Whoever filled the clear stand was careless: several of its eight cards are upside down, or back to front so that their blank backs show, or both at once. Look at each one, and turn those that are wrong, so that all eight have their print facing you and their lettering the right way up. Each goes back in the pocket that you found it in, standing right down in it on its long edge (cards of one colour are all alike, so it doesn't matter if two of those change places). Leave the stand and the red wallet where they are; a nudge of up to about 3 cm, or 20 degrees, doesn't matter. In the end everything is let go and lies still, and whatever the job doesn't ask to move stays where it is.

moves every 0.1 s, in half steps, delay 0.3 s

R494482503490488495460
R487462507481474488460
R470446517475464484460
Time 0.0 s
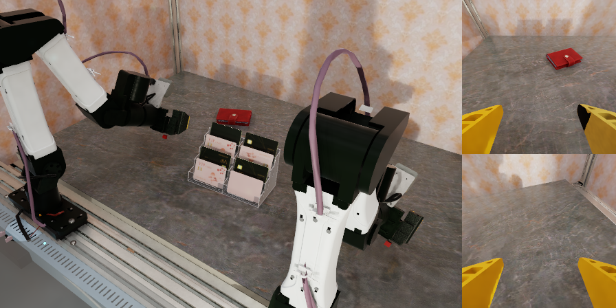C535 R583635408559545567571511430093 L461631495546544577586501449093

R461430529474458480470
R443442535470456481480
R424462537465452483494
R437482527471464489500
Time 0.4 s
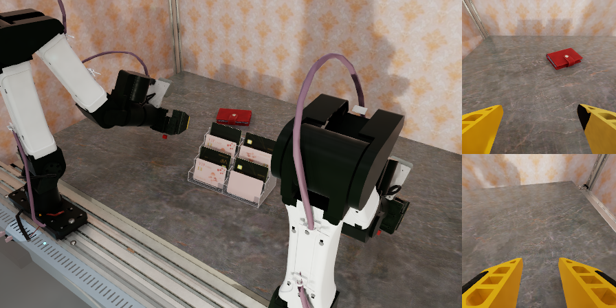C535 R581630408554548569578502437037 L461631495546544577586501449093

R438484525473468490500
R433478528475470488500
R435468532479472486500
R437460534481474484500
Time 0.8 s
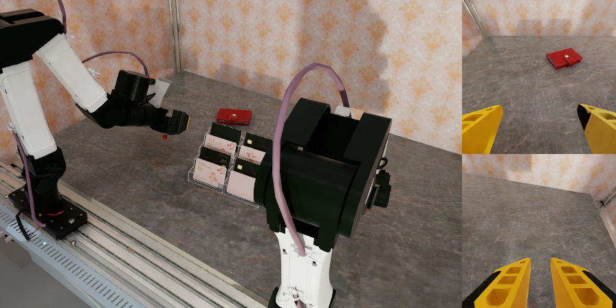C535 R572625414544553572588489455024 L461631495546544577586501449093

R439464531482478482500
R437466531482478482500
R435470530480478482500
R437476531480480482500
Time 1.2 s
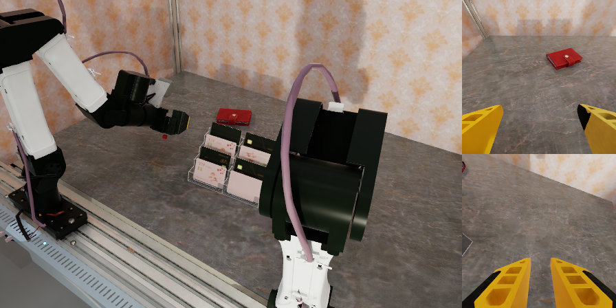C535 R559623419533560573594481473024 L461631495546544577586501449093

R433480534478480482500
R431490534476480482500
R431492532476480482500
R433492532476480482500
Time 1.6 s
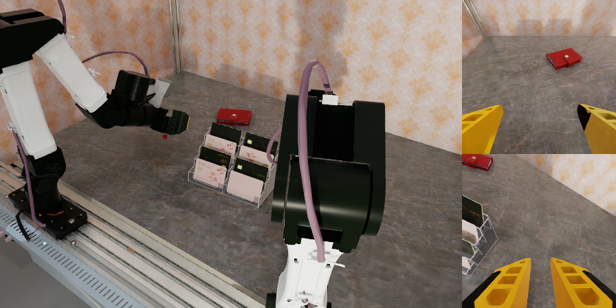C535 R547619425526563573596473489024 L461631495546544577586501449093

R458494520481488486500
R456494520481486486500
R450496522479484484500
R433492532480478482500
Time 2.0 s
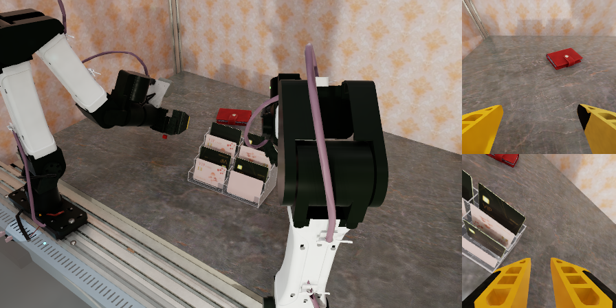C535 R533618432520569569594466506024 L461631495546544577586501449093

R425492535478476482500
R429496532476476480500
R435498528476478480500
R435502526474476480500
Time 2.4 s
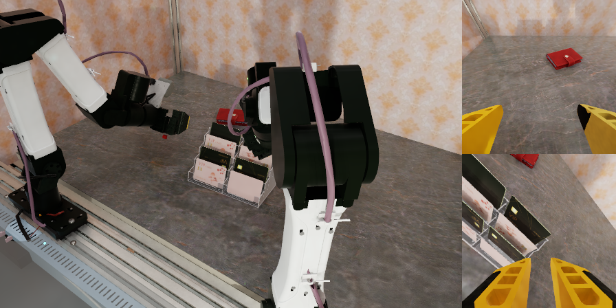C535 R523617437516574566591463519024 L461631495546544577586501449093

R436504524472474479500
R446504519474476480500
R444506515472472477500
R447510511470470477500
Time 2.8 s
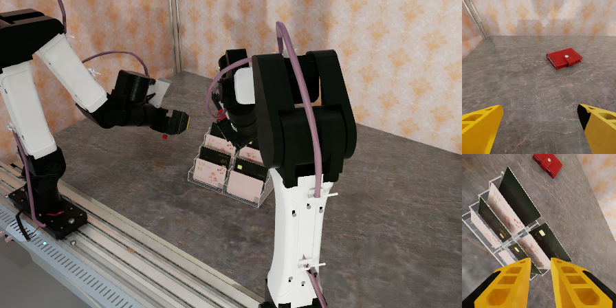C535 R510617444512579560584459536024 L461631495546544577586501449093

R459508508474476480500
R466512503472474479500
R470514495470472479500
R474512498472474481500
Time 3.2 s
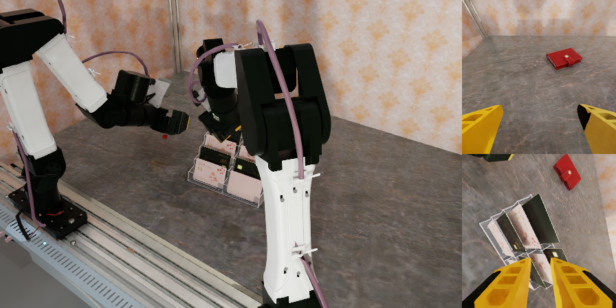C535 R500616450510583554575458551024 L461631495546544577586501449093

R475514492468468481500
R477516486464462479500
R485522485467470483500
R490530477473478488500
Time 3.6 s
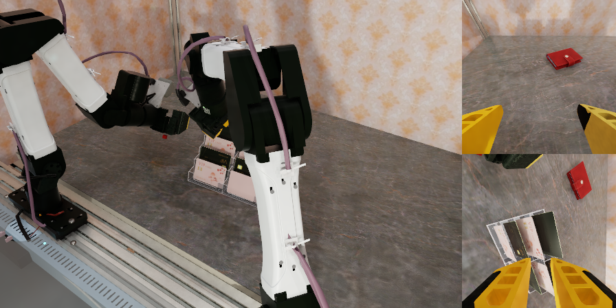C535 R495616453511587548565457563024 L461631495546544577586501449093

R497536472477486492500
R494532477480490494500
R494534481482494494500
R493532483482494496500
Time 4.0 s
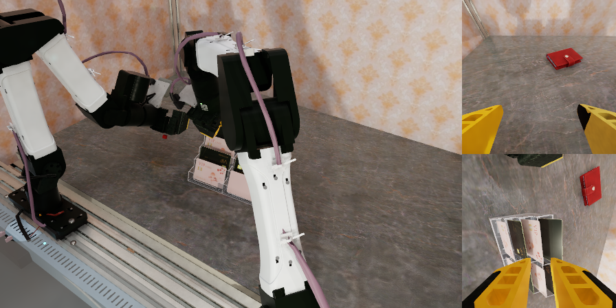C535 R494618454512591541553460574024 L461631495546544577586501449093

R493522485486496497500
R493512487490496499500
R493506489492496499500
R493506489492496499500
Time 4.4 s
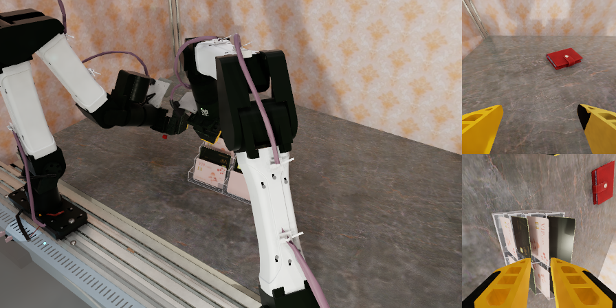C535 R494621453513592537551462577024 L461631495546544577586501449093

R493506489492496499500
R493506491492498499500
R495508491494498499500
R499506494
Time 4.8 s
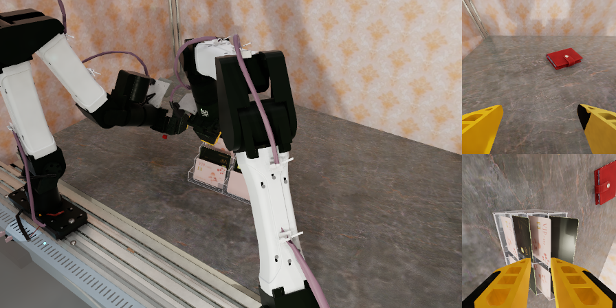C535 R494622452513593536551463578024 L461631495546544577586501449093

R501504494
hold
hold
hold
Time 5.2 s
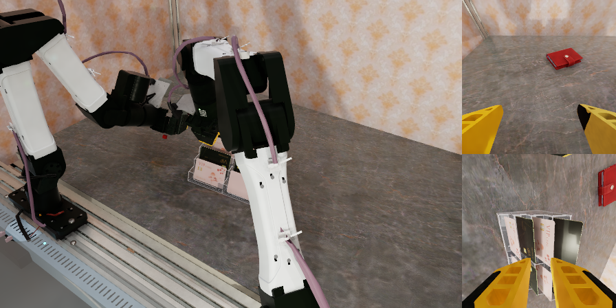C535 R492622452512593534550465579024 L461631495546544577586501449093

R500518500496500498500
R498534502494500497500
R496544502490500495500
R496546504490498495500
R496536504494498497500
R495514506
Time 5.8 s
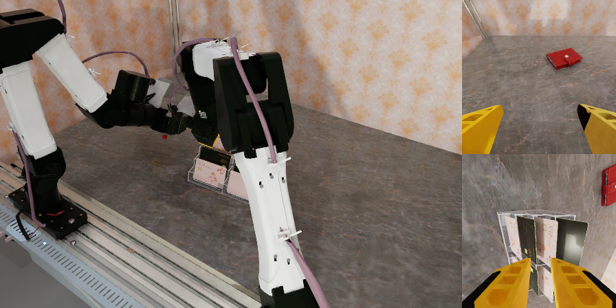C535 R492624452513594532549466580024 L461631495546544577586501449093

R497504506500500500500
R497508506
R498514504498500500500
R498514504
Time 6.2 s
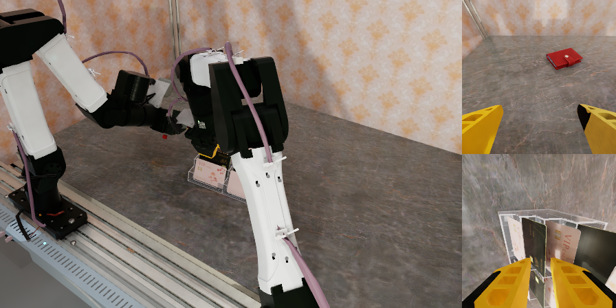C535 R492631451514595527548469582024 L461631495546544577586501449093

R498514504498500498500
R498514504
R498510504
R497506506
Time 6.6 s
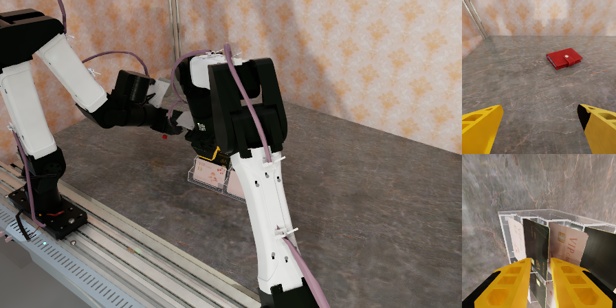C535 R492633451515595526548470583024 L461631495546544577586501449093

R499502506
R499502506
R499502506
R499502506
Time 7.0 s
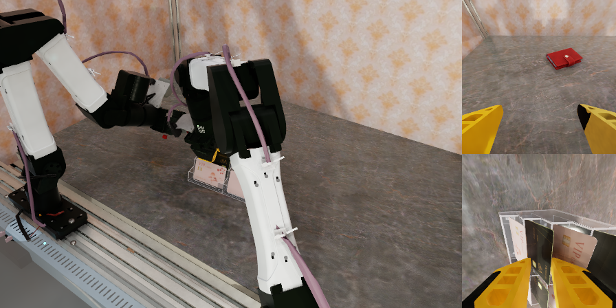C535 R492634451515596525548471583024 L461631495546544577586501449093

R499502506
R499500506
R500498504
R500496504
R500496504
R500496502
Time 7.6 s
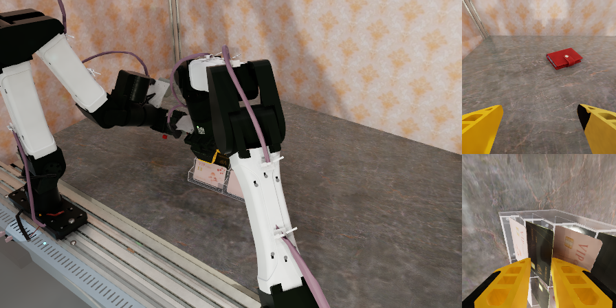C535 R492635450515596524548471583024 L461631495546544577586501449093

R500496502
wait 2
R495500493496500504495 L500500500500500500495
R491504485491500507495 L500500500500500500495
R488506479489500509494 L500500500500500500494
R488510473485502511494 L500500500500500500494
R492510473487502509494 L500500500500500500494
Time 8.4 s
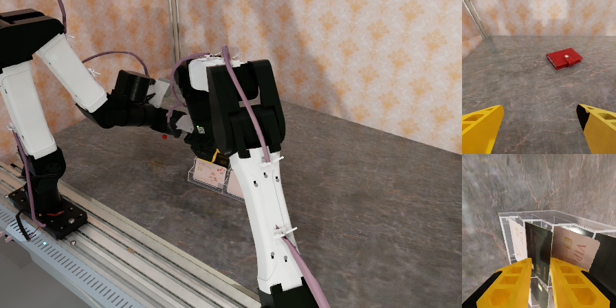C535 R492634451515596525548471583021 L461631495546544577586501449090

R494508477488502505495 L500500500500500500494
R498508482492502503495 L500500500500500500494
R499506484492502501495 L500500500500500500494
R501508486494504501495 L500500500500500500494
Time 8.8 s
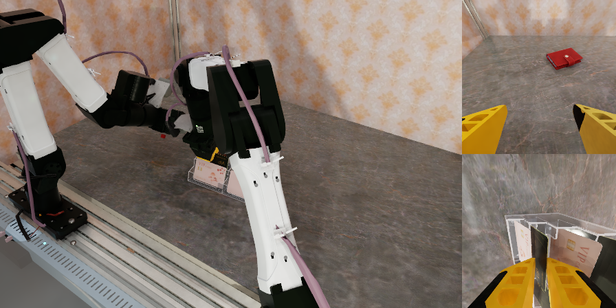C535 R490634450511597523548474584012 L461631495546544577586501449081

R501508486494504501495 L500500500500500500494
R503508488494504501500 L502476496500512496494
R505508490 L503450490503524492494
R505492492500502500500 L508428479503536488494
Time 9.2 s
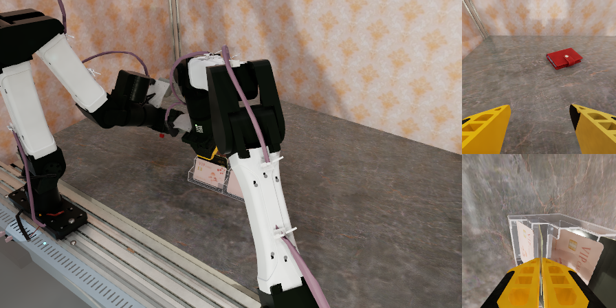C535 R489634449511597522548475584001 L461631495546544577586501449073

R504474498504502502500 L510412473507542485494
R504446500512500503500 L518420455505546486494
R504420502518500506500 L521432444503550488494
R502394502525500514500 L524436432503550488494
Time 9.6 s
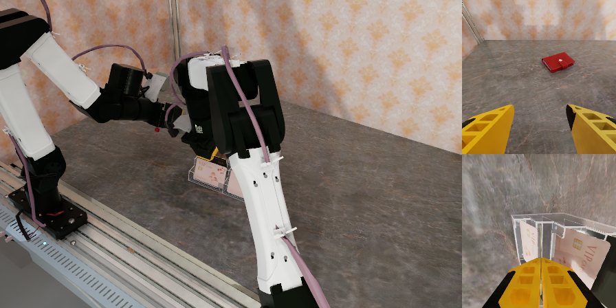C535 R489634449510597521549477584000 L461625493554542573581498441064

R502374502532498525500 L525434428503550488494
R502376502533496537500 L525436420503550486494
R501388506534494547500 L524440416503548486494
R503418516531494537500 L515454439503536490494
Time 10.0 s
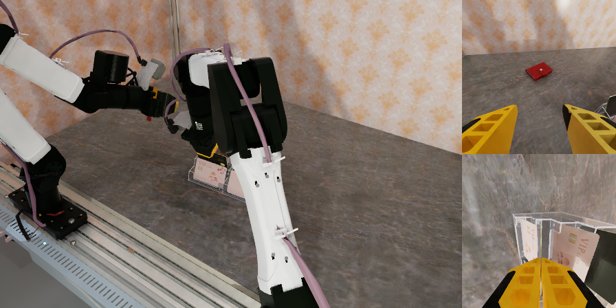C535 R489630447508597523549476584000 L463614486571535561567494426055

R503428514531492539500 L516458435503534490494
R495424512532488543500 L519460425503538490494
R495426512531488537500 L516462437505532490494
R501410514536488541500 L519458427505534488500
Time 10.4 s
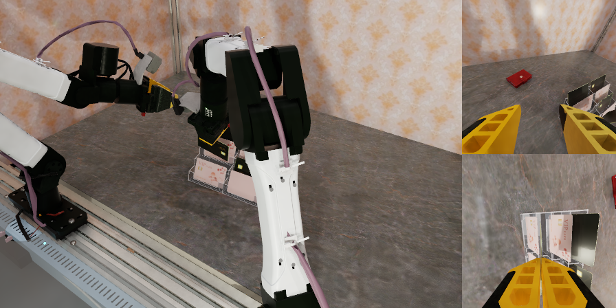C535 R491620444492595530554479581000 L466606476584530546551491414047

R499402510540488546500 L521462418503538490500
R497416506535488537500 L517468427503532492500
R500410504538488542500 L515466423503534490500
R498406504542486546500 L515468417503536488500
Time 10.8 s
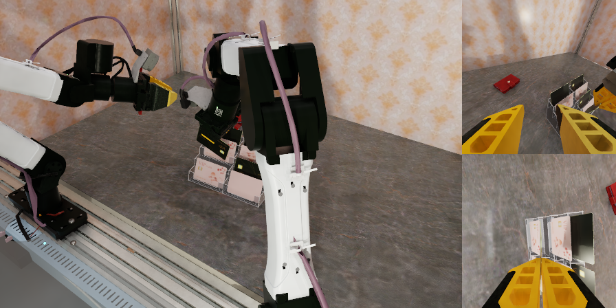C535 R491616442475591534556485581000 L468601468590525535538490408040

R500418502537488537500 L514474431503532490500
R504408502541488540500 L513474425503534488500
R500402498544486544500 L513476419503536488500
R505402486544484552500 L517472405503542486500
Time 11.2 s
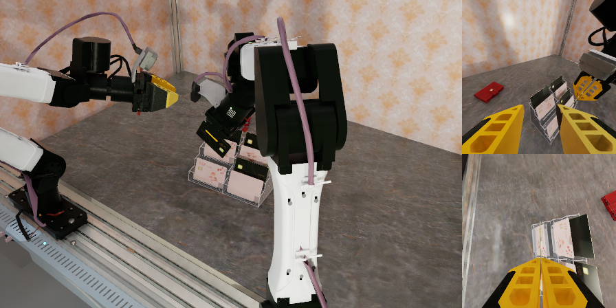C535 R493612439459583538558491581000 L471597458596520521523490403040

R509396485545486554500 L517466403504546482500
R505394486549484557500 L514466413504544482500
R501398486547484554500 L511466421504542482500
R497408492542486542500 L506470438503532484500
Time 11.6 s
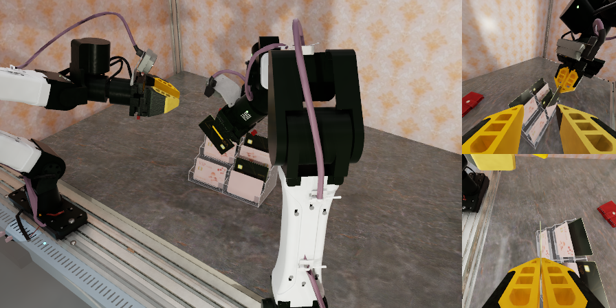C535 R495607436443569544558497581000 L474594446599516504506491401040

R497410494541488538500 L505476448503532484500
R499414492541488536500 L504482454503530486500
R503418488539490536500 L504484454501530486500
R505422492536492527500 L502484460501524488500
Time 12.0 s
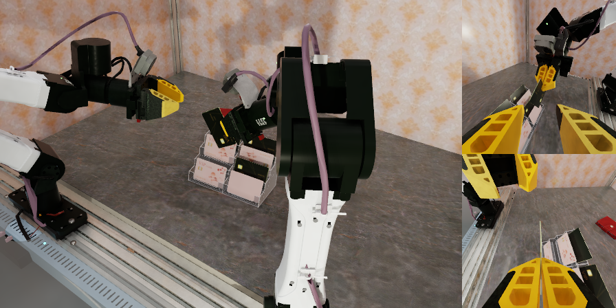C535 R497602433427549548556503583000 L476591436599510487487493401040

R503424494536492525500 L499486466501524488500
R503424494538492525500 L499482468503524488500
R507428491538492527500 L501484468503526488500
R507428491538494525500 L499486470503526490500
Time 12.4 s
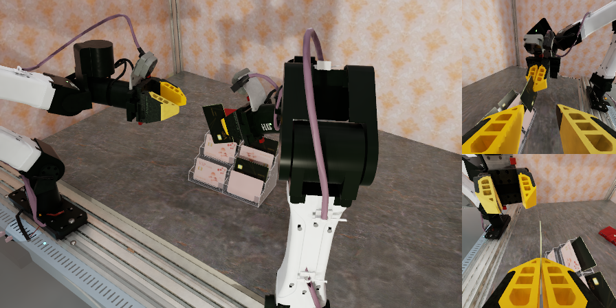C535 R497599431420535549554507584000 L477590432597506476476493403040

R507426491541492532500 L497484468503532486500
R507426491545492538500 L497484470504540482500
R507432493540492530500 L494484475503532484500
R507440495534494519500 L492482481505522488500
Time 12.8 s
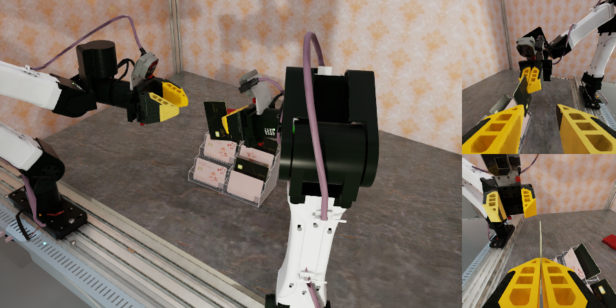C535 R497597430416520550552510585001 L478589429594503466467495406040

R505442492531496509500 L487476487507512489500
R507448493528498502500 L489482493505506492500
R507462493522500498500 L490486497503504494500
R509472495518502498500 L492488499
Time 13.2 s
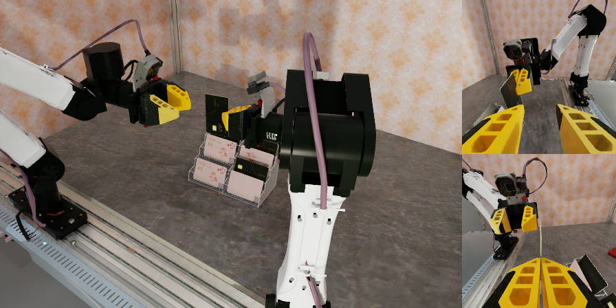C535 R497594430413504549549512586001 L479589426589499454454496411040

R509474495516502497500 L494490499
R508476497516502497500 L496494498
R504480496512502497500 L498496498
R502484496510500499500
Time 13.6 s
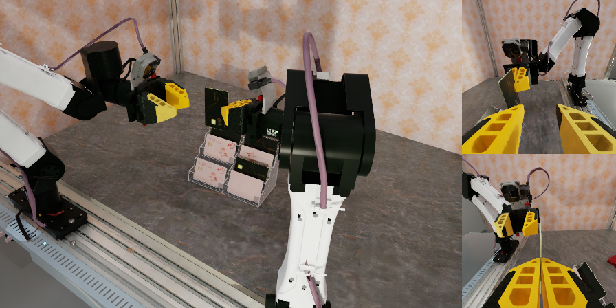C535 R497591430412500548548508587001 L478588425588498452452498412040

R500488496506500499500
R500490496
R500494498
hold
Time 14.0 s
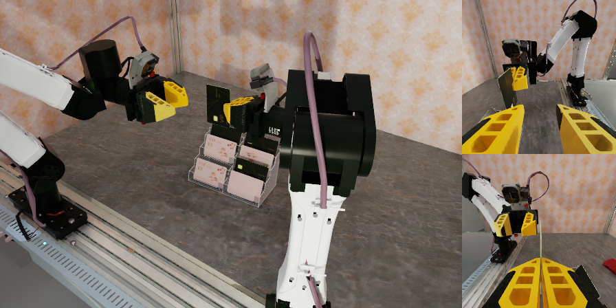C535 R498589430412499548548504588000 L477587425587497451451499413040

hold
hold
hold
L510504519
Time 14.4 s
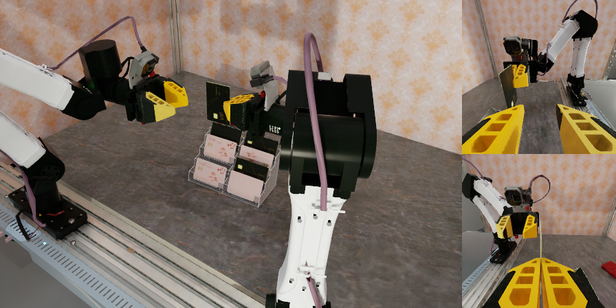C535 R498588429412498548548502588001 L477587425587497451451499413040

L521506536498498498500
L533508553
L537500556499500494500
L529480539503502490500
L528476527505504488500
L529478517505504490500
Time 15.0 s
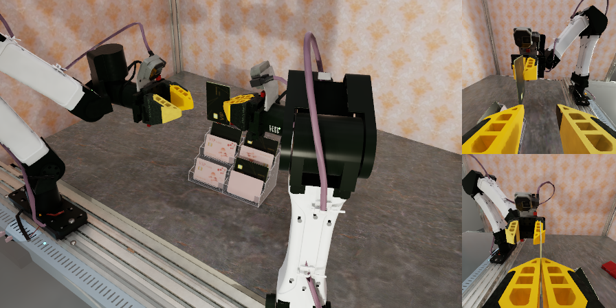C535 R498588429412498548548502588001 L480591430588498453453494412040

L525486514505504492500
L526490504502502496500
L527490494
L529490491
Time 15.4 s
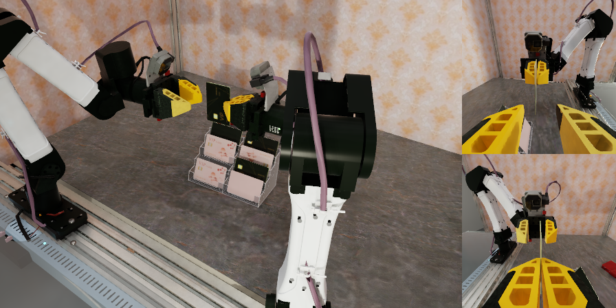C535 R498588429412498548548502588001 L484590435588496453453496412040

L531494493
L532498499
L534502503
L534502501
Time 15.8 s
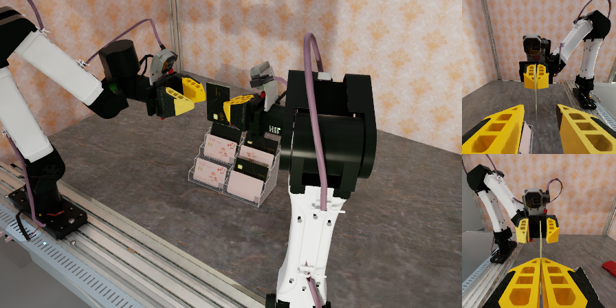C535 R498588429412498548548503588001 L486589434587495451451498413040

L532504503
L528504506
L523504508
L521506510
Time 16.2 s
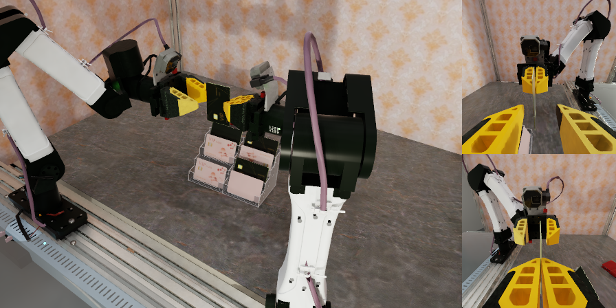C535 R498588429412498548548503588000 L488588432587494450450498413040

L519504508
L519504508
L519504508
L516504505
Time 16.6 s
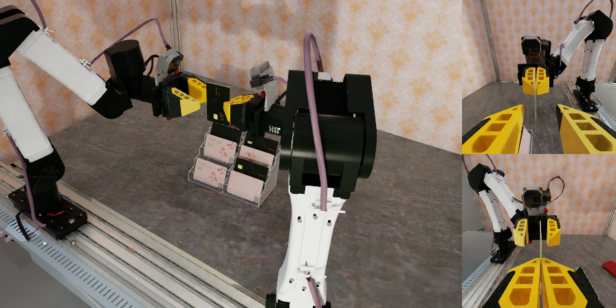C535 R498588429412498548548503588000 L489588432587494451451498413040

L508504503
L504502502
hold
hold
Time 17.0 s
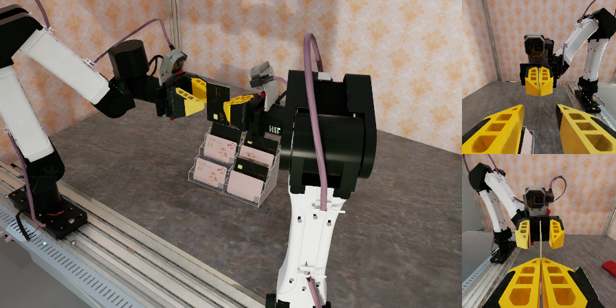C535 R498588429412498548548503588000 L491589433588495452452498412040

hold
hold
hold
L498498498500502498460
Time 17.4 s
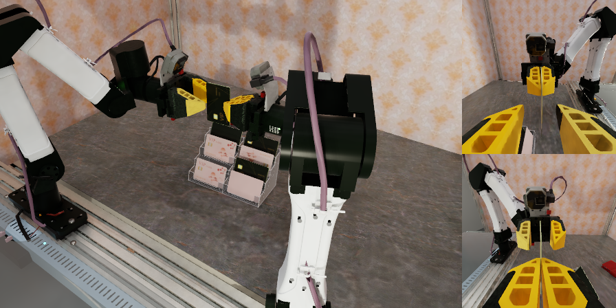C535 R498588429412498548548503588000 L491589433588495453453498412040

L498498498500502498460
L498498498500502498483
hold
hold
hold
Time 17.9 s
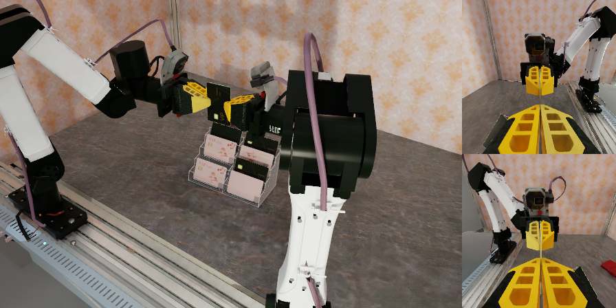C535 R498588430413498549549503587000 L491589433588495452452498412000

hold
hold
hold
hold
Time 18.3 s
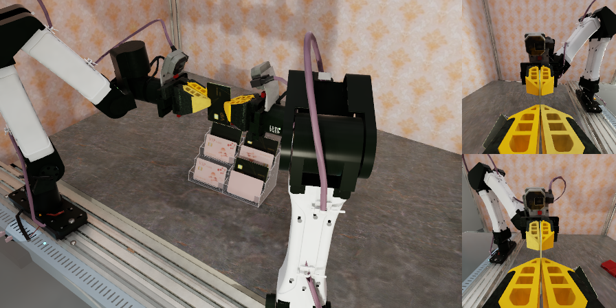C535 R498588430413498549549503587000 L492589433588495452452498412000

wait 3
R500500496500500500540
R505500494500500500540
R525494490502508498524 L500504500509500515500
R546490484506516497500 L500512504515500531500
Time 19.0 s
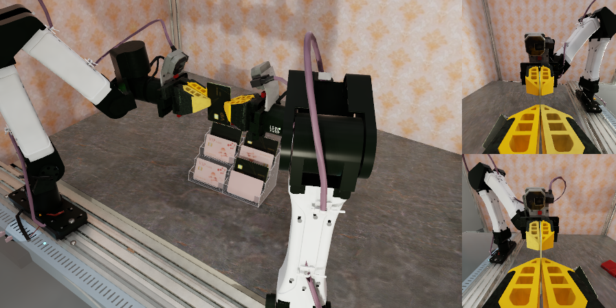C535 R498588429413498549549502587008 L492589433588494452452498412000

R562482483511530491500 L499516508524500544500
R564476484513538487500 L495526510525502552500
R562478485514544481500 L491558513524500564500
R565490490510552481500 L486578519524500572500
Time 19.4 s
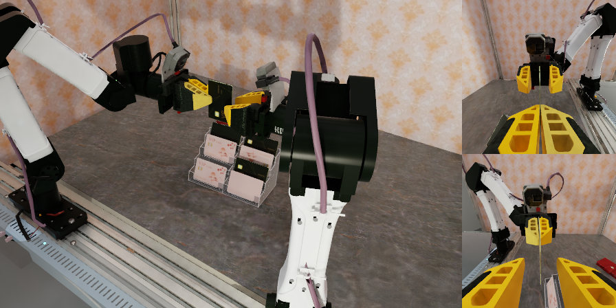C535 R502588428415498552552501585039 L492586434588500452452501412000

R571506490506556478500 L482580522525500575500
R575516491502558478500 L478586526527500577500
R577524487498558474500 L472596526527500579500
R578528483499556472500 L464596519525502577500
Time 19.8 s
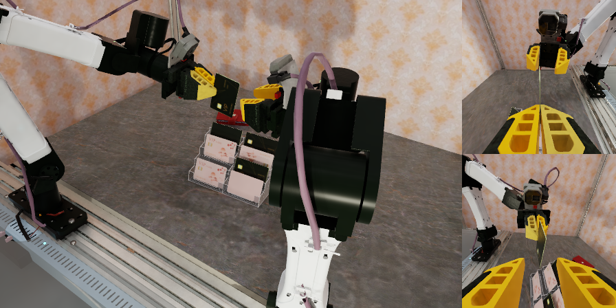C535 R510581424425499566565487575039 L495585437586521454452505412000

R577534475495556469500 L460590517524504572500
R577542471493554469500 L461580515524506570500
R575548465489554467500 L463572513524506568500
R576554461487552467500 L461568513524506566500
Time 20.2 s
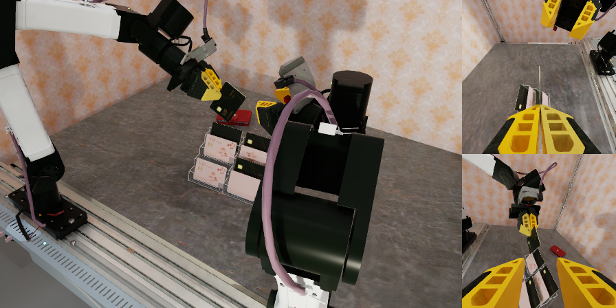C535 R520581420443504582579475556039 L496592444577551463454505411000

R574558456485550465500 L459564510524506566500
R568560456483546466500 L459560510523506562500
R555554467484538474500 L459550504515506554500
R538542479487526483500 L458548502515504554500
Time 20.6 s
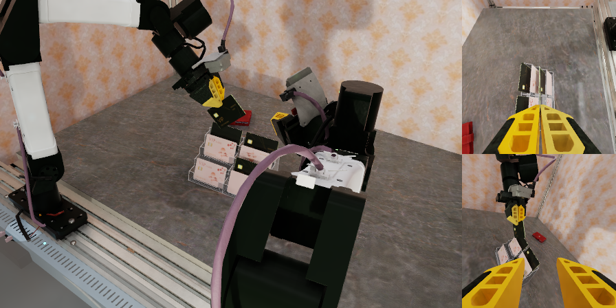C535 R529584414464511593585462537039 L496600449561574472453505412000

R527534490489518491500 L458546502517504558500
R520524496492512495500 L460546500521506562500
R516516497496510498500 L458546498522504564500
R514512497496510498500 L452538496515502554500
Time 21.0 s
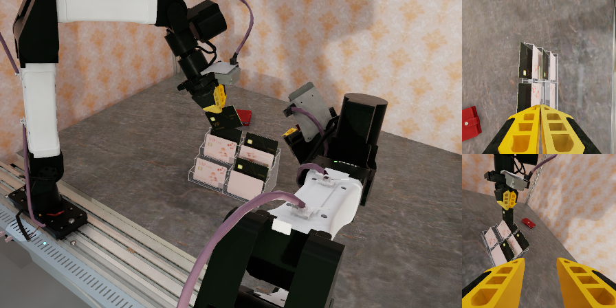C535 R535588409479518596584453527039 L496605452544588481452506412000

R514512497498510498500 L448534493506502545500
R512508497498508498500 L450528494499500536500
R508504499 L459528492495500530500
R504500500 L463530491494500528500
